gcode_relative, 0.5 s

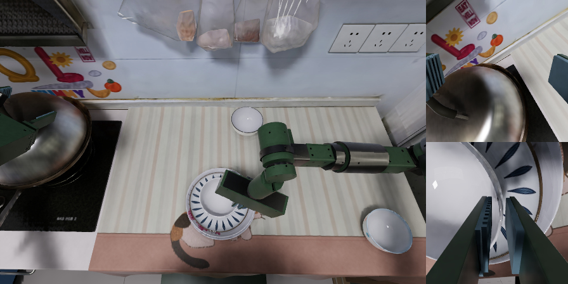R 340 -73 83, 6 17 -98, -35 -92 -18, 11. L 456 365 372, 79 -3 -61, -34 -85 -41, 86. Camera 183 -15 718, 49 2 -87, 2 -100 -1

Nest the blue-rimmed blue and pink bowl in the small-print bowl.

T1 G91 G1 X-0.9 Y-1.4 Z12.0 A0.2 B-0.2 C0.1 S24.4
